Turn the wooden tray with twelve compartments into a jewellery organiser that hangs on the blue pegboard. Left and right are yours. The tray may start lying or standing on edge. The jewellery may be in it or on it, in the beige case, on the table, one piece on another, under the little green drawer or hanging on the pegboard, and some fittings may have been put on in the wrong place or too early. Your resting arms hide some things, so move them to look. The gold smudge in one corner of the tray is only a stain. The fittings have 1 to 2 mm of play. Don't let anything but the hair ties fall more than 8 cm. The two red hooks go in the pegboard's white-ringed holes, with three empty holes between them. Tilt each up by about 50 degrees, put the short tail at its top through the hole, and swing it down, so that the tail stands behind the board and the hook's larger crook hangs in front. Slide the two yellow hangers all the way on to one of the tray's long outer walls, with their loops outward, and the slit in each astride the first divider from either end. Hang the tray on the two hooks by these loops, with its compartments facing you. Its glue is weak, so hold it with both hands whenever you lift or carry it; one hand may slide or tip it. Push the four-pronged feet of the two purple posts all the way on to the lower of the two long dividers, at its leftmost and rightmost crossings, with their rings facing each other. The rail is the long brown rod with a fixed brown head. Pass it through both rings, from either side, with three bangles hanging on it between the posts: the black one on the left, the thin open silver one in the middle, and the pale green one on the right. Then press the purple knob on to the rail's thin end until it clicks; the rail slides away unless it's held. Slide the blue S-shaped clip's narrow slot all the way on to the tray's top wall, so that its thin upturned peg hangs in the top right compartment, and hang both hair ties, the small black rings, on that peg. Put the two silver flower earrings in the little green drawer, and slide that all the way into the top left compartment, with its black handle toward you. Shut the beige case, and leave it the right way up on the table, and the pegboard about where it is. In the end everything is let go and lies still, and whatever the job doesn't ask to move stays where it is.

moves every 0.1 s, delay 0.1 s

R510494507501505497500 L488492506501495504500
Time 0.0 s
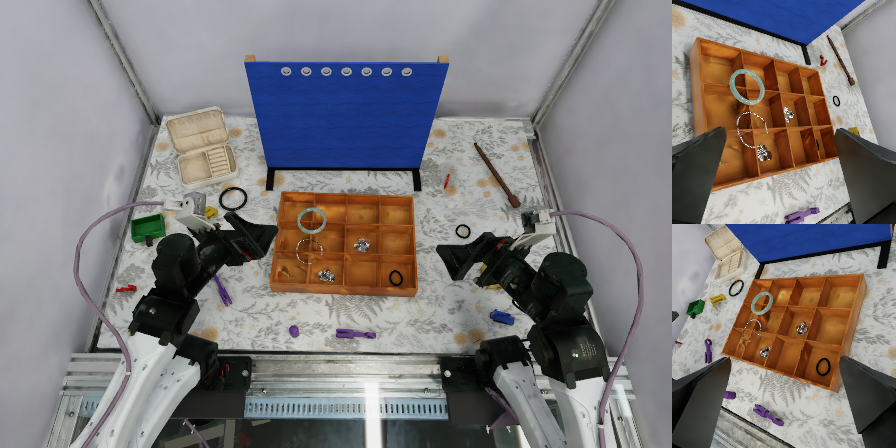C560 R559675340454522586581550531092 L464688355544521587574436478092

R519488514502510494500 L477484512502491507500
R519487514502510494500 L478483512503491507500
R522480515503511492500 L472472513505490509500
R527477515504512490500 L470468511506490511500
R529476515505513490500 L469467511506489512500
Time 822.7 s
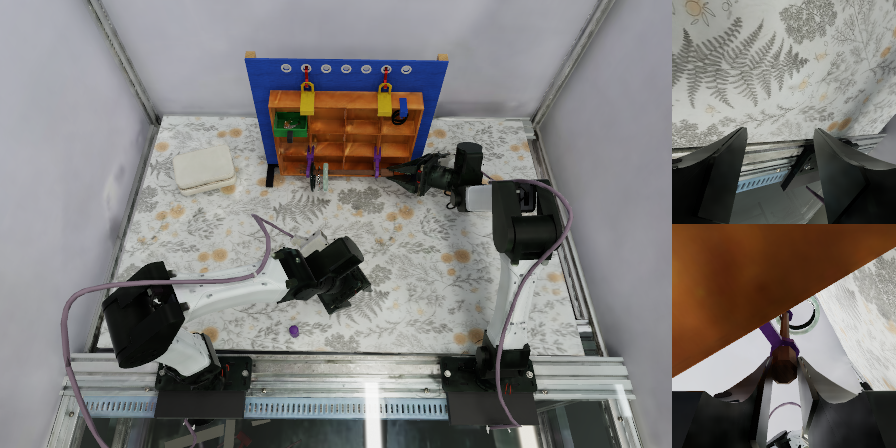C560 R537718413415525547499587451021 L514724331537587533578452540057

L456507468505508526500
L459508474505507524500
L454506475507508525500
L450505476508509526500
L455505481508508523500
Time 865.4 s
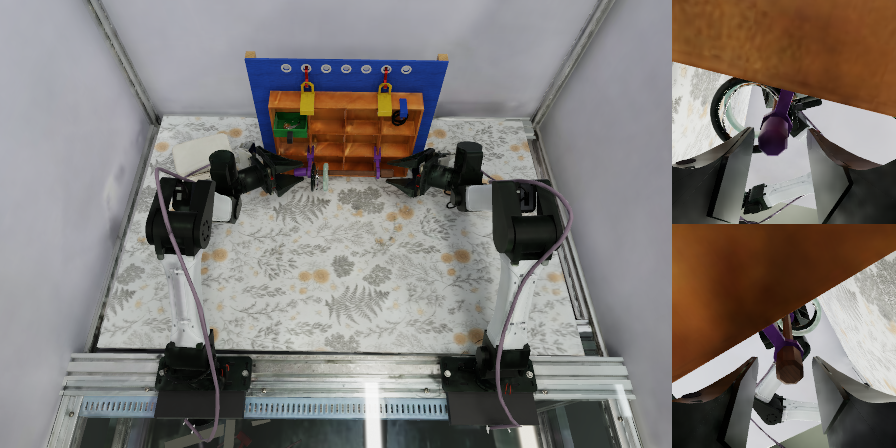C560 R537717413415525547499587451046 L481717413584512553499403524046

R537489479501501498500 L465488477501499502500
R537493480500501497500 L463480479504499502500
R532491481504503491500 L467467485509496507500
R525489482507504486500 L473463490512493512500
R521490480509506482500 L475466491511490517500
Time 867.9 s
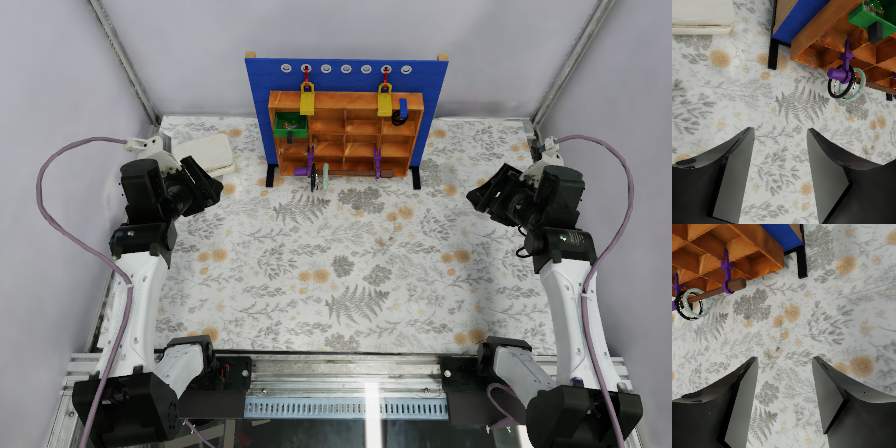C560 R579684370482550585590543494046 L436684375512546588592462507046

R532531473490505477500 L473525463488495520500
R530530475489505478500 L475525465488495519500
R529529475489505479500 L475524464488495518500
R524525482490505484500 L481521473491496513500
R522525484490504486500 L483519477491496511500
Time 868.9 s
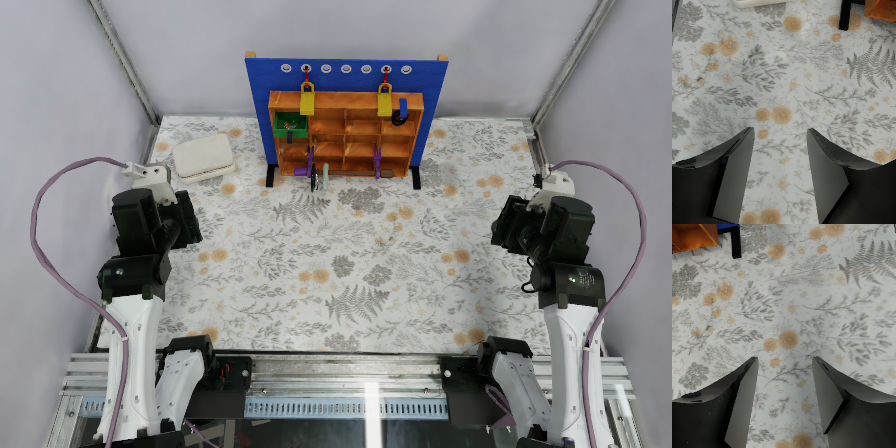C560 R589686356501554584599512491046 L426686358493555583599493513046

R516521492491504491500 L489516486493497506500
R516521491491504491500 L489515487494497506500
R515521492491504492500 L490515488494497505500
R513521495491504494500 L492514491495497504500
R512520497492504495500 L493514493495497503500
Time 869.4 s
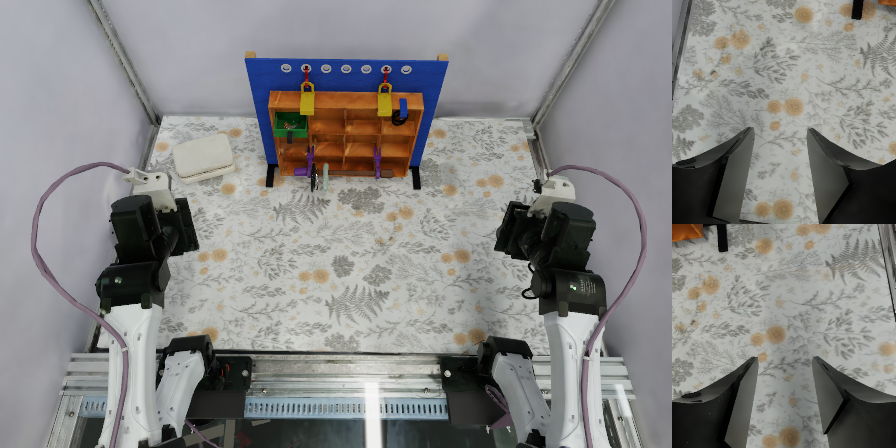C560 R591687353506555584599506490046 L425687354489556582599499513046

R511520499492504496500 L494514495495497502500
R510519499492504496500 L494514496495497501500
R510520500492503497500 L494514496495497501500
R510519500492503497500 L494514497495498500500
R509519500492503497500 L495514497495498500500
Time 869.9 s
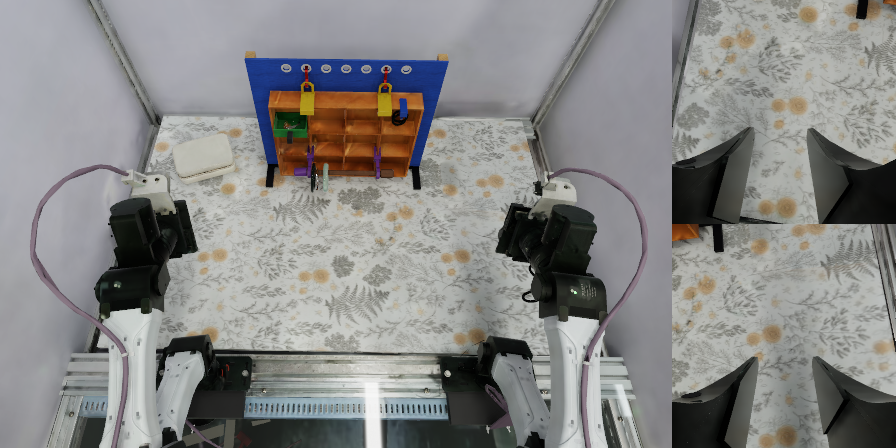C560 R592686352507554584599505489046 L424686353488555582599501514046

R509519500492503497500 L496513497496498500500
R508519500492503497500 L497513498496498500500
R509519500493503497500 L497513498496498500500
R509519500493503497500 L497513498496498500500
R509519500493503498500 L496513497496498500500
R508518501493503498500 L496513497496498500500
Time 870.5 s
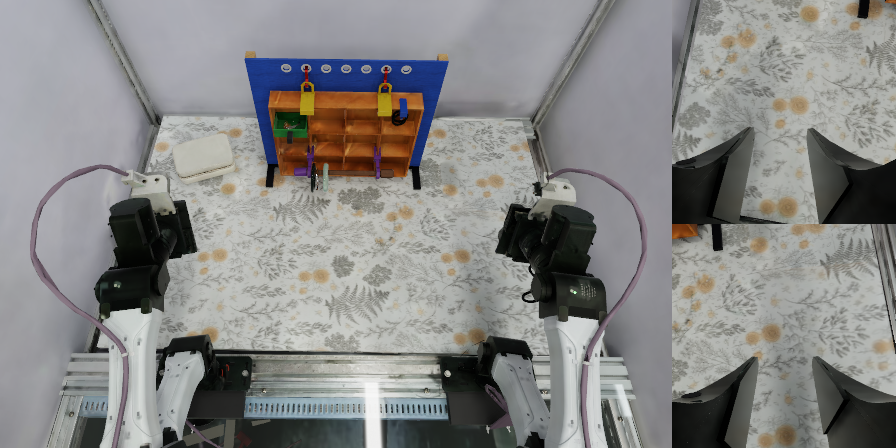C560 R592687352507554584599504489046 L424687353488556582599501514046

R508518501493503498500 L496513497496498500500
R508517501493503497500 L496513498496498500500
R508517501493503498500 L497513498496498500500
R508517501493503498500 L497511498496498500500
R509517501493503498500 L497508498497498500500
R508517501493503498500 L496508498497498500500
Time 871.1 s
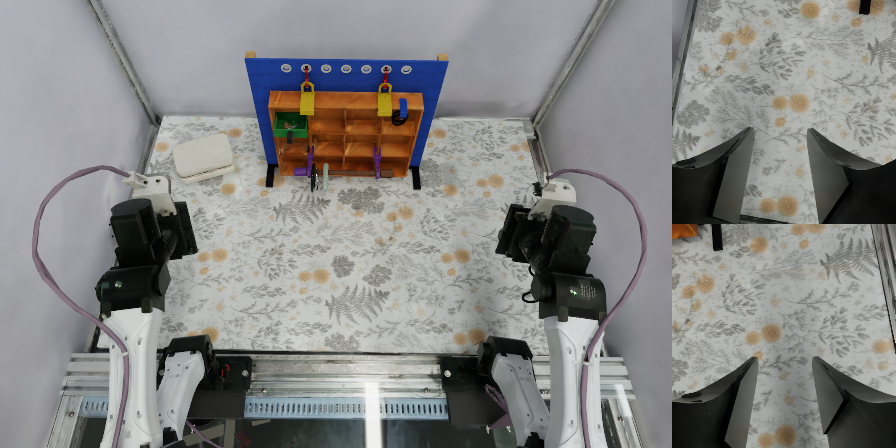C560 R592687352507554584599504489046 L424688353488557581599501514046

R508517501493503498500 L497508499497498500500
R508517501493503497500 L497508499497498500500
R508517501493503498500 L497508499497498500500
R508517501493503498500 L496508499497498500500
R509517501493503498500 L497508499497498500500
R508517501493503498500 L497508499497498500500
R508517501493503498500 L497508499497498500500
R508517501493503497500 L497508499497498500500
R508517501493503498500 L497508499497498500500
R508517501493503498500 L497507499
R509517501493503498500 L497507498
R508517501493503498500 L497506498
R508517501493503498500 L498506498
R508517501493503497500 L498506499
R508517501493503498500 L498506499
R508517501493503498500 L498506499
R509517501493503498500 L498506499
R508517501493503498500 L497506499
R508517501493503498500 L498505499
R508517501493503497500 L498503499
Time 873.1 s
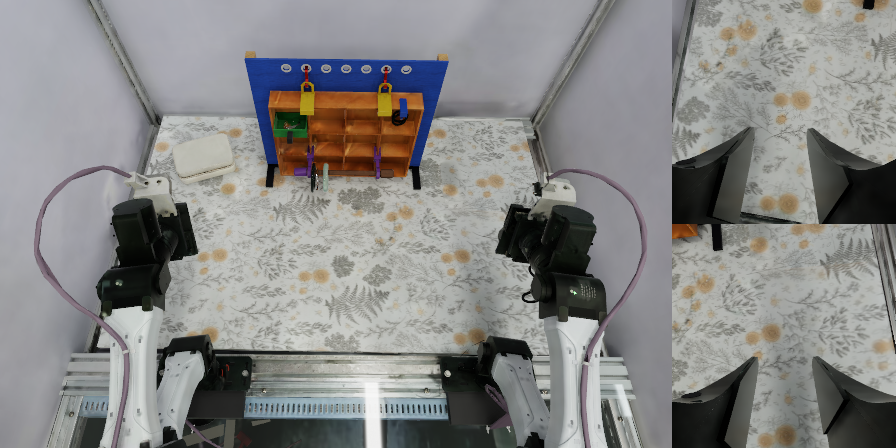C560 R592687352507554584599504489046 L424689353487558580599501515046

R508517501493503498500 L498501500
R508517501493503498500 L499501500
R509517501493503498500
R508517501493503498500
R508517501493503498500
R508517501493503497500
R508517501493503498500
R508517501493503498500
R509517501493503498500
R508517501493503498500
R508517501493503498500
R508517501493503497500
R508517501493503498500
R508517501493503498500
R509517501493503498500
R508517501493503498500
R508517501493503498500
R508517501493503498500
R510520501491503497500
R511523501490504497500
R512526501489504496500
R513526501489505496500
R514528500488505496500
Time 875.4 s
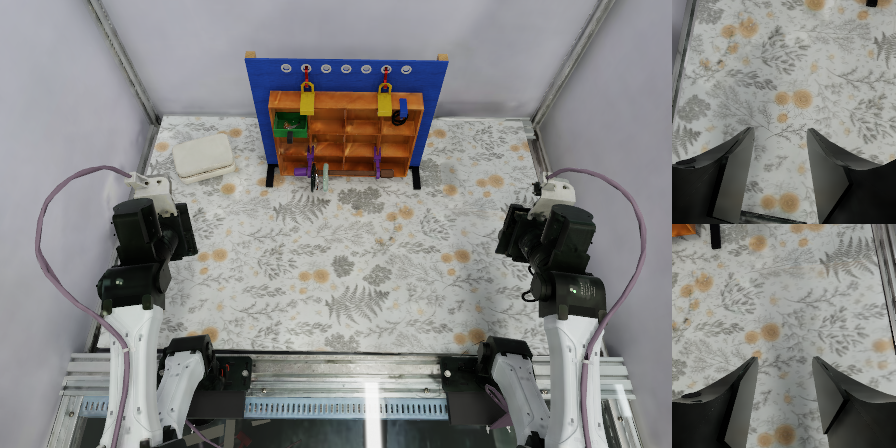C560 R592688352508556583599504488046 L423690353487559580599502516046

R514528500488505495500
R513527500488505496500
R512525499489504496500
R511523499490504496500
R510521499491503497500
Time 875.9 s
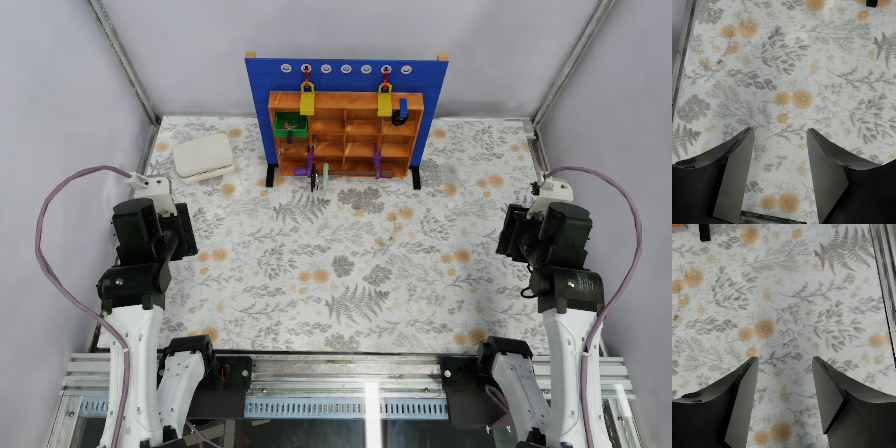C560 R593690353510558581599502487046 L423690353487559580599502516046

R510521499491503497500
R510521499492504497500
R509521499492503497500
R509521499492503497500
R509519499492503497500
R509518500492503497500
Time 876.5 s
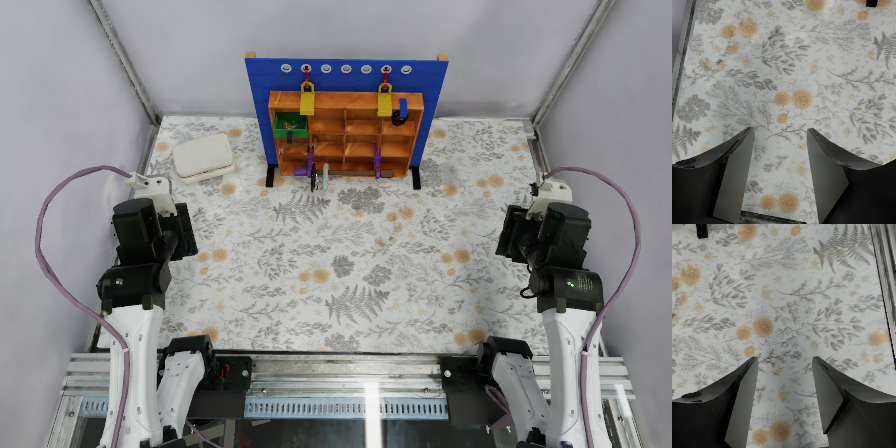C560 R593691352510559580599502487046 L423690353487559580599501516046

R509518500492503497500
R509518499492503497500
R509518500492503497500
R509518500492503497500
R509518500492503497500
R509518499492503497500
R509518499492503497500
R508516499493503497500
R507514499494503498500
R507513499495502498500
R507513499495502498500
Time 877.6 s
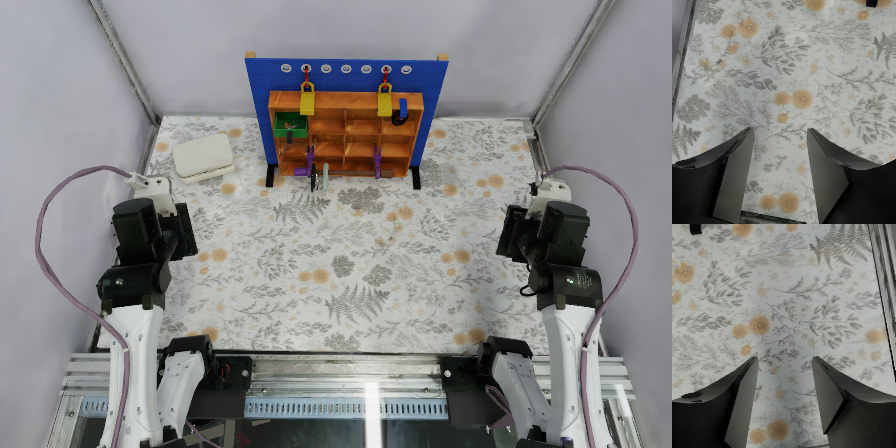C560 R594692353511560579599500486046 L423690353487559580599501516046

R506513499495502498500
R506512499495502498500
R505512499495502498500
R506512499495502498500
R506512499495502498500
R506512499495502499500
R505512499495502499500
R505512499495502499500
R505512499495502499500
R505512499495502499500
R505512499495502499500
R505511499495502499500
R504508499497502498500
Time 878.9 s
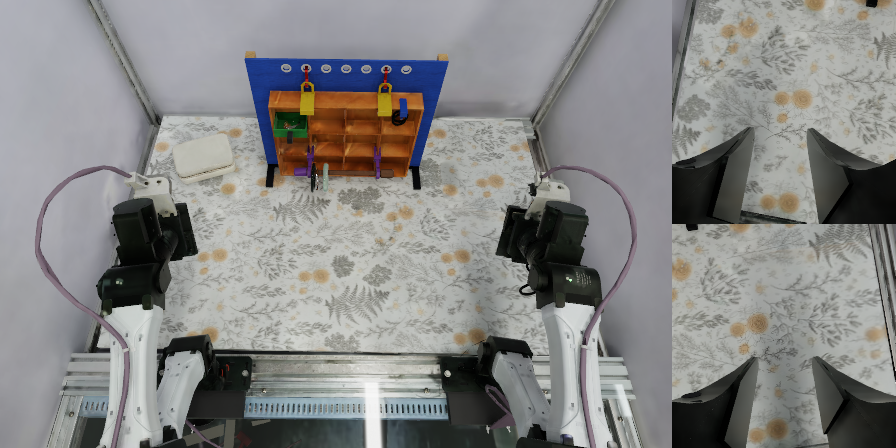C560 R595694353512563577599499485046 L423690353486559580599501516046

R503504499
R502501499
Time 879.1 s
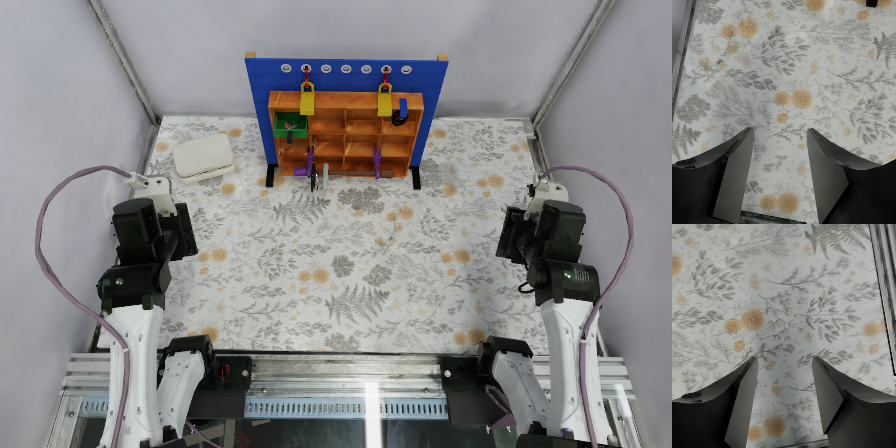C560 R595695352513564575599499484046 L423690353486559580599501516046

done
